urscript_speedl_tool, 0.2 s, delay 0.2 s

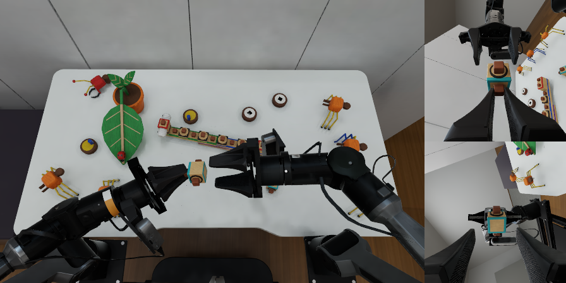R 19 510 146, -98 20 2, 18 92 -35, 61. L -57 530 149, 89 0 45, 18 92 -35, 13. Camera 854, 1 93 38, 100 -1 0

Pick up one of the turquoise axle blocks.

speedl(in_tool([0.002, 0.000, 0.030, 0.00, 0.00, 0.00]), a=5) # right
rq_move(97) # right
speedl(in_tool([0.002, 0.001, -0.001, 0.00, 0.00, 0.00]), a=5) # left
rq_move(254) # left
